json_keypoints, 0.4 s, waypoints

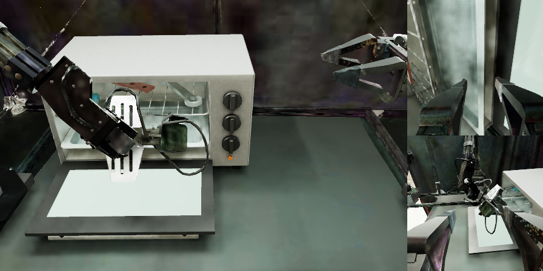R -6 -170 325, -1 100 5, 100 1 -2, 60. L 112 161 106, 76 3 -64, -64 -4 -77, 36. Camera -468 -20 510, 84 5 -55, 6 -100 -1
{"right": {"points": [-4.5, -289.7, 319.2, -45.6, -170.2, 325.6, 34.4, -169.4, 323.8]}, "left": {"points": [20.7, 156.7, 183.0, 94.5, 159.8, 84.4, 130.3, 161.9, 127.0]}}

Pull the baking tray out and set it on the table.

{"right": {"points": [-4.5, -289.7, 319.2, -45.6, -170.2, 325.7, 34.4, -169.4, 323.9]}, "left": {"points": [54.7, 157.8, 155.7, 128.8, 163.5, 57.6, 163.6, 165.4, 98.9]}}
